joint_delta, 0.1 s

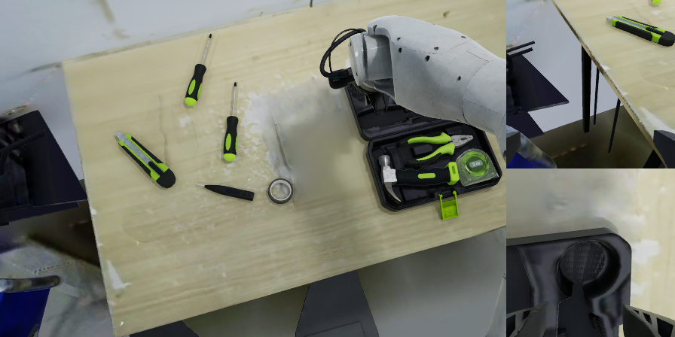R joints 23 -60 -64 -74 49 24 35, 550 -329 103, 26 -21 -94, 96 -6 28, 42. L joints 122 -79 -152 -122 2 31 -82, 251 397 151, 74 -33 -58, -39 -92 2, 80. Camera 162 16 962, 30 -8 -95, -25 -97 0

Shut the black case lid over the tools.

R449462526572480499508499
